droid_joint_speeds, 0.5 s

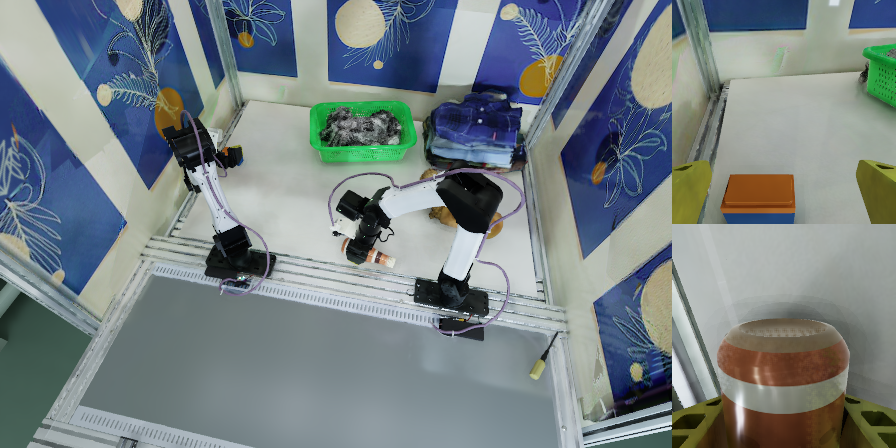R joints 70 93 47 -33 -1 -8, 102 -29 23, 4 19 -98, 98 -21 0, 52. L joints 43 108 33 60 53 11, 383 475 113, 97 -19 -17, -19 -98 2, 85. Camera -502 -85 981, 58 12 -81, 20 -98 0

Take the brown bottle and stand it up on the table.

[-0.04, -0.13, 0.10, -0.19, -0.06, 0.10, 0.87, -0.10, -0.24, -0.04, -0.31, 0.02, 0.25, 0.08]
